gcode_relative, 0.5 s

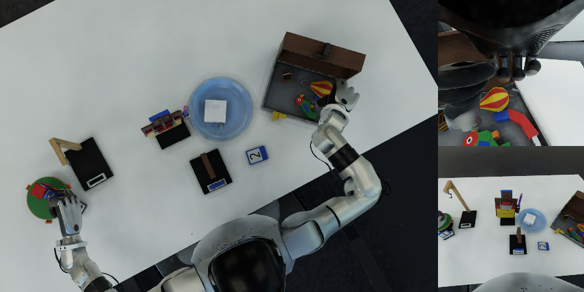R 273 -372 80, 30 19 -93, -42 91 5, 71, tips -13 -50 139, -15 -137 134, 5 -76 88, 19 -80 86, 30 -85 75. L 299 380 105, 68 51 -52, 69 -68 24, 24, tips -1 78 134, -4 116 134, 7 79 84, 22 81 85, 36 82 77. Camera 183 -22 1339, 6 -3 -100, -40 -92 0

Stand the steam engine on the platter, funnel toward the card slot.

T1 G91 G1 X1.6 Y-9.7 Z-7.4 A-0.3 B0.1 C-0.4 S74.2
T2 G91 G1 X-1.7 Y10.6 Z12.2 A0.3 B-0.2 C-0.1 S0.0
